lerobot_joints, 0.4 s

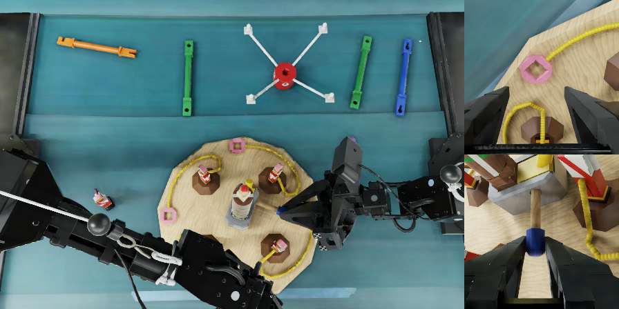R joints 15 11 63 18 -44 32, -52 -92 40, 1 87 -50, 80 -30 -51, 15. L joints -21 36 -18 0 72 112, -186 -9 54, 1 0 -100, 70 71 1, 46. Camera -160 12 775, 28 -1 -96, 0 -100 1
{"right_j1.pos": 15.3, "right_j2.pos": 10.7, "right_j3.pos": 62.7, "right_j4.pos": 17.7, "right_j5.pos": -44.4, "right_j6.pos": 31.6, "right_grip.pos": 22, "left_j1.pos": -21.5, "left_j2.pos": 36.0, "left_j3.pos": -17.6, "left_j4.pos": 0.4, "left_j5.pos": 71.8, "left_j6.pos": 111.7, "left_grip.pos": 67}

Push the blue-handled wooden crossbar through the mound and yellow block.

{"right_j1.pos": 13.2, "right_j2.pos": 11.6, "right_j3.pos": 60.3, "right_j4.pos": 15.8, "right_j5.pos": -42.9, "right_j6.pos": 31.9, "right_grip.pos": 17, "left_j1.pos": -21.5, "left_j2.pos": 36.0, "left_j3.pos": -17.6, "left_j4.pos": 0.4, "left_j5.pos": 71.8, "left_j6.pos": 111.7, "left_grip.pos": 66}
